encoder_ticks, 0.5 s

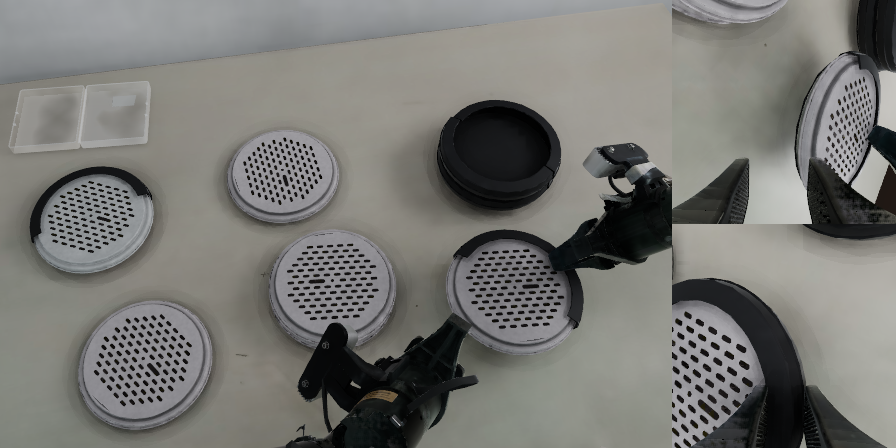R joints -31 108 -55 38 59 -71, 297 -345 64, 16 54 -82, 30 -82 -48, 21. L joints -71 116 -67 -99 -21 -12, 190 -159 90, 51 -51 -69, 45 -53 72, 33. Camera 7 -28 709, 50 -8 -86, -16 -99 0
1696,3276,1419,2475,2722,1239,21,1238,3363,1284,922,1805,1915,33

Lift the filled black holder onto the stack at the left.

1846,3223,1468,2553,2634,1371,0,1245,3277,1436,947,1803,1910,33
